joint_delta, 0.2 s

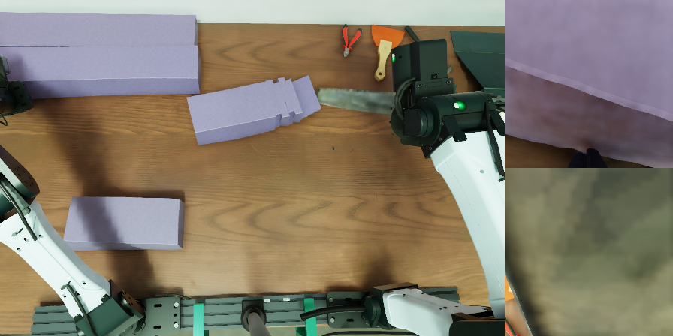R joints 8 84 78 -57 41 101, 340 -323 257, 44 -59 -67, -82 4 -57, 32. L joints 33 143 112 -26 12 15, 512 569 24, 53 15 -83, 29 -96 1, 0. Camera 64 30 785, 32 -4 -95, -3 -100 4

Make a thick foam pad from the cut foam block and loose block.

R502484487498487517468
